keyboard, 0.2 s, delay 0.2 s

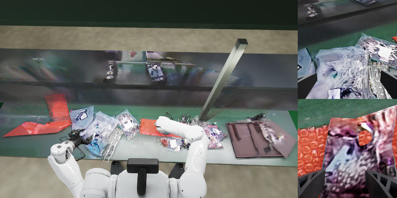R 113 1368 588, 10 95 31, 96 -1 -27, 47. L -433 1146 464, 32 58 75, 91 2 -41, 90. Camera 1387, -1 84 54, 100 1 0

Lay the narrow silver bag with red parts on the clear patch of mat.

R> x9
